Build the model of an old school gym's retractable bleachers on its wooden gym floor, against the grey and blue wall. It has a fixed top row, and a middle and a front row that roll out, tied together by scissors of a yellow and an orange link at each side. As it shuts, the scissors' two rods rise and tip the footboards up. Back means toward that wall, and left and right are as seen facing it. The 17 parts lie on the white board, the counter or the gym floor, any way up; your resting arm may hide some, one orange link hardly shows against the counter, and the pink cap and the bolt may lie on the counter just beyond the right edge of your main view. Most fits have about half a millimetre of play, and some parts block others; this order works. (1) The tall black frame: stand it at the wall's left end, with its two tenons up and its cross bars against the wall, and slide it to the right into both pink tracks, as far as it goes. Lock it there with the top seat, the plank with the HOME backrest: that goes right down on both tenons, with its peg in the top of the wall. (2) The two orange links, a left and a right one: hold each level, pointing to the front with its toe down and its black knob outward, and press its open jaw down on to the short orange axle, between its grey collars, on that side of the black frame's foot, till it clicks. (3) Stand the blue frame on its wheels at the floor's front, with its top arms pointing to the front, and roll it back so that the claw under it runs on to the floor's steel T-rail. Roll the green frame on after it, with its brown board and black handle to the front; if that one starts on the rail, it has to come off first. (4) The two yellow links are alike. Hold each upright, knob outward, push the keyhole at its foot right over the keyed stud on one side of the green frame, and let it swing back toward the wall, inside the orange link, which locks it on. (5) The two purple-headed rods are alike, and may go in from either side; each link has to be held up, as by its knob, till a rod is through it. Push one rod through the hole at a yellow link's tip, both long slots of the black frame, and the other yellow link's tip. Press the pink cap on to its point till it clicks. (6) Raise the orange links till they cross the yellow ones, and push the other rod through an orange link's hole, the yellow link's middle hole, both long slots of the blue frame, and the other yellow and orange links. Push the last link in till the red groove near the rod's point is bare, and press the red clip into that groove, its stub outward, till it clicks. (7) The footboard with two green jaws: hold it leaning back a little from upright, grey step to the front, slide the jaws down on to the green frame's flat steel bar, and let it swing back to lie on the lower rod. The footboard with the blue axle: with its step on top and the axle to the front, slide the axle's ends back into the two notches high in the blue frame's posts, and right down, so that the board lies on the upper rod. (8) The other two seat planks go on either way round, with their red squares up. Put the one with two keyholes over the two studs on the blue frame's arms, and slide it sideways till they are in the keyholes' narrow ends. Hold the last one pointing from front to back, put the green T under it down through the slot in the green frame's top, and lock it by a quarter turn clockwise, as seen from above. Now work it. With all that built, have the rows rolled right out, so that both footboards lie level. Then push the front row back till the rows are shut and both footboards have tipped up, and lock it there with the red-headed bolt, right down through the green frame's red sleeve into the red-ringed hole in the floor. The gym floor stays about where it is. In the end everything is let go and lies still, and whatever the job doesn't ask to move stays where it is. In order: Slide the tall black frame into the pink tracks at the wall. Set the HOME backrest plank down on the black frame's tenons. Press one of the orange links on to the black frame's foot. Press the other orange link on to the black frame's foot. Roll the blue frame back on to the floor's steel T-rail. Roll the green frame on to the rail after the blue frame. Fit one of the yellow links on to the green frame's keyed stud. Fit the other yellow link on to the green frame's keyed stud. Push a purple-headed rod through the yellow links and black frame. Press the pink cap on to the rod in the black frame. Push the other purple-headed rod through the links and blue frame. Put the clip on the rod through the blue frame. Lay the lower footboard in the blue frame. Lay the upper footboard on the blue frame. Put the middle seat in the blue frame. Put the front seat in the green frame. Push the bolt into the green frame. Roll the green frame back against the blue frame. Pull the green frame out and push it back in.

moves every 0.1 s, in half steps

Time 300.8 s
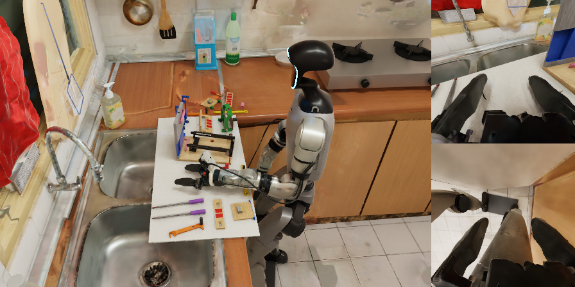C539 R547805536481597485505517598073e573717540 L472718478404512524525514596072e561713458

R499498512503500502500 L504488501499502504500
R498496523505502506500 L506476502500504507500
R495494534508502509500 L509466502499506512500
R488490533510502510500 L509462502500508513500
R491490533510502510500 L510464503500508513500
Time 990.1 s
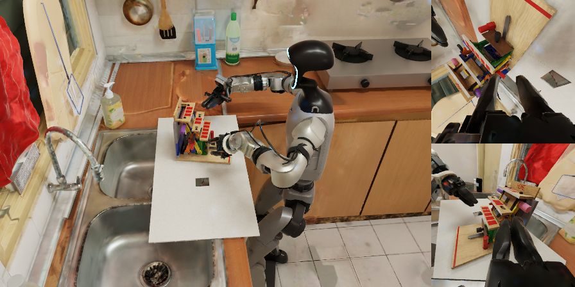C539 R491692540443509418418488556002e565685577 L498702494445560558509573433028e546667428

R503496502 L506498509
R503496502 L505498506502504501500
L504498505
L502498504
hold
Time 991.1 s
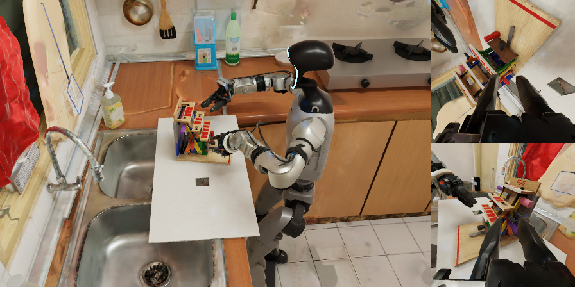C539 R493695540440510420420491559025e568686578 L500702499449558563504575434028e544669429

R513532492502506494500 L507514528500514500500
R513534492504508495500 L507514528500514500500
R513532492504508495500 L507512528502514501500
R513530490502508494500 L507516528500512500500
R513528490502508494500 L505518526498512499500
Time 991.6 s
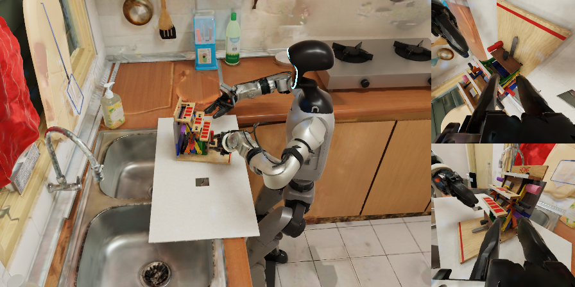C539 R496701539436512424423494564025e572687579 L501705504454558568498575434028e541672431

R513528490502508494500 L504520525496512499500
R513528490502506494500 L502520524496512499500
R511526488502506494500 L503520522494512498500
R510524490502506494500 L503518520496510499500
R510522493502506494500 L502516517496510499500
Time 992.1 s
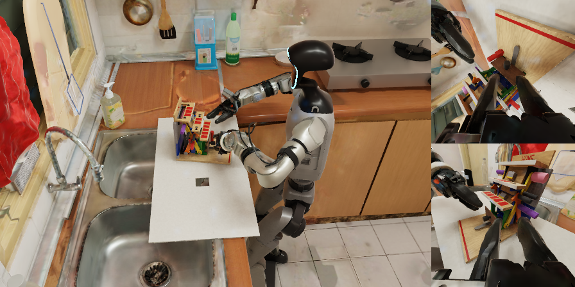C539 R498706538432515429428498569025e575688579 L501709509461560570493574433028e537675435

R509524494502504494500 L504514515497508498500
R509522494502504497500 L504510515498508499500
R509520492502504497500 L504506511
R510516487500504497500 L502502507
R508512486500504497500 L504498505
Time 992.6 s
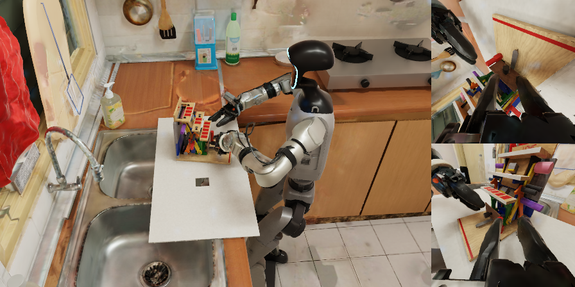C539 R499709537429517432431499572025e576688579 L501711511464561570491573432028e536676437

R506514489501504496500 L504498505
R507514488501504496500 L502498507
R507516490 L504498505
R508514489502502497500 L502498504
R506512492501502498500
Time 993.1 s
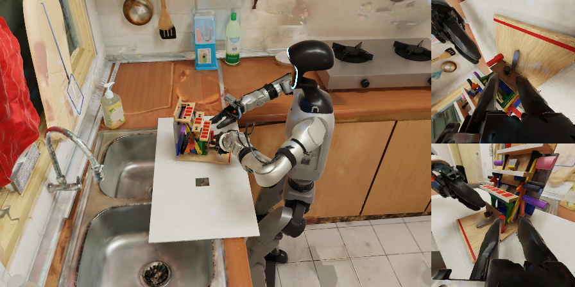C539 R500710536427518434433501575025e577689579 L501711511464561571491573432028e536676437

R507512490500502497500
R506512492
R506510489500502497500
R507512490
R507512490
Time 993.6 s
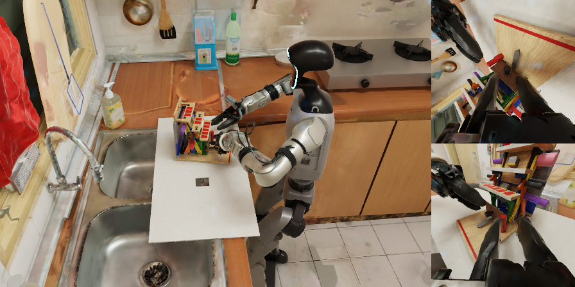C539 R501711535425518436436502576025e577689579 L501711511464561571490573432028e536676437

R507512490502500497500
R506510489
R507512490502502497500
R506512492
R507512490500502497500
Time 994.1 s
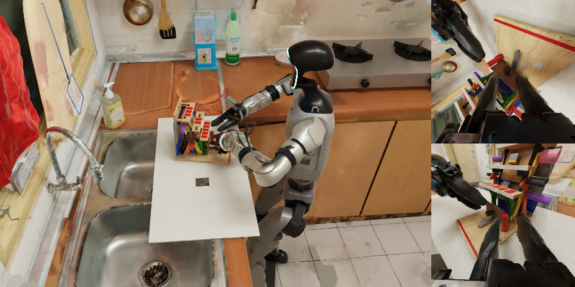C539 R501712534424519438437502578025e578690579 L501711511464561571490573432028e536676437

R507512490
R507510490
R506508492
R505508494
R505508494
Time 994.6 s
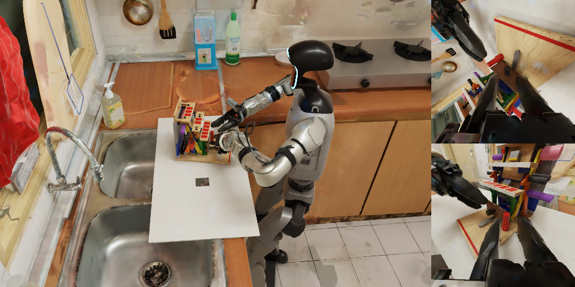C539 R501713534423519439438503578025e578690579 L501711511464561571490573432028e536676437

R504506495
R502504497
hold
hold
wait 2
R497500498 L498504503
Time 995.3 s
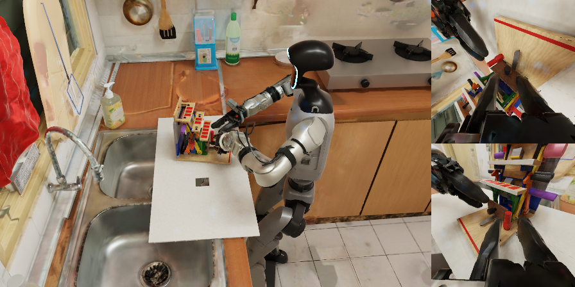C539 R502713533424519438437503578025e578690578 L502711512464561571490573433028e535676437

R492502494 L495508506
R490504493 L491510508
R488504496 L490510507
R488504499 L491508506498498503500
R490504500 L489506504
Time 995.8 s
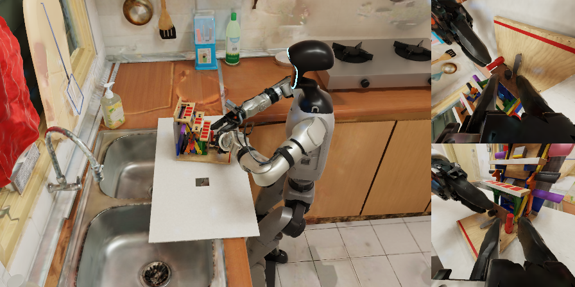C539 R500714531424519438437503578025e576692578 L501713514465561571490573432028e534677439

R490504500 L490506503
R492502501 L492506501
R493502500 L492506501
R493502500 L493504502
R491502498 L492504504
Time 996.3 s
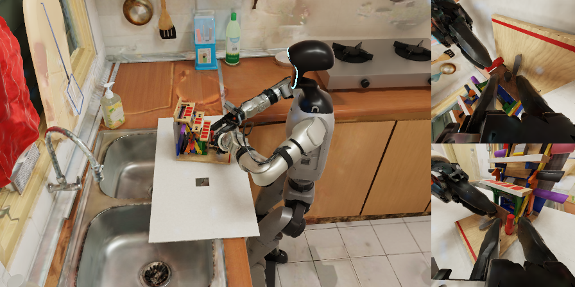C539 R499714530424519438437504578025e575693577 L501714515465561570490572432028e534678440

R490502500 L492502501
R492502501 L492502501
R492500501 L493502502
R492500501 L495502504
R493500500 L493502502
